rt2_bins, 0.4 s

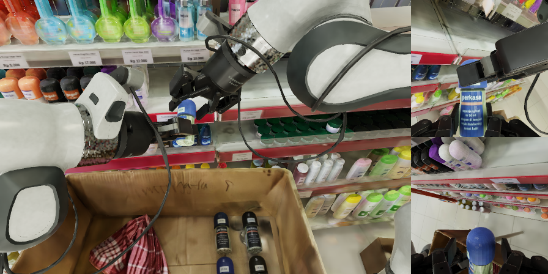R 290 -21 479, 16 60 -78, 23 -79 -56, 66. L 251 -21 454, 55 -66 -50, -37 -74 57, 38. Camera -120 -45 792, 72 -3 -69, -4 -100 0

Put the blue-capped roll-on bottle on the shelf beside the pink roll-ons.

0 128 128 128 128 128 128 67 128 128 128 128 128 128 255
